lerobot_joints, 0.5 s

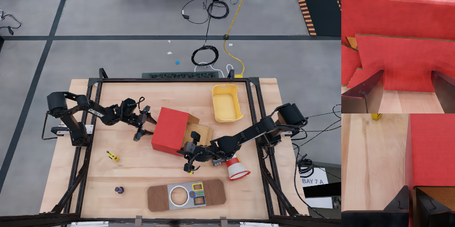R joints 19 100 49 10 25 21, -71 -27 88, 18 78 -60, 97 -23 0, 3. L joints 23 98 23 42 32 18, 53 93 55, -22 -86 -46, -97 24 1, 49. Camera -299 -2 1032, 41 2 -91, 0 -100 -2
{"right_j1.pos": 18.6, "right_j2.pos": 99.7, "right_j3.pos": 48.6, "right_j4.pos": 9.7, "right_j5.pos": 25.1, "right_j6.pos": 20.9, "right_grip.pos": 3, "left_j1.pos": 22.7, "left_j2.pos": 98.3, "left_j3.pos": 23.3, "left_j4.pos": 41.9, "left_j5.pos": 31.9, "left_j6.pos": 18.0, "left_grip.pos": 62}

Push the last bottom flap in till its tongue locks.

{"right_j1.pos": 18.8, "right_j2.pos": 99.9, "right_j3.pos": 48.6, "right_j4.pos": 9.8, "right_j5.pos": 25.5, "right_j6.pos": 20.8, "right_grip.pos": 0, "left_j1.pos": 22.4, "left_j2.pos": 103.1, "left_j3.pos": 23.7, "left_j4.pos": 47.0, "left_j5.pos": 32.3, "left_j6.pos": 18.0, "left_grip.pos": 63}
